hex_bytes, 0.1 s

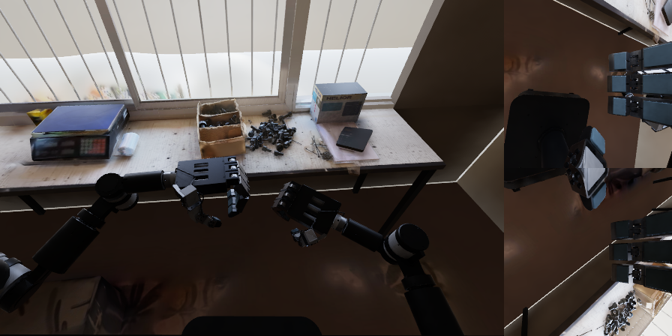R 130 691 433, 5 96 28, 34 25 -91, 37, tips -111 -64 131, -105 -107 131, -81 -126 132, -59 -146 125. L -71 556 370, 6 98 -19, 70 9 71, 36, tips -112 67 130, -103 106 130, -80 126 130, -57 145 123. Base. Camera 779, 0 71 71, 100 0 0

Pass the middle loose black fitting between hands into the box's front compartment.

800800800800800800ADB800800800800800800800800800800800800800800800800800800B248008008008008008008008008008008008008378227F5
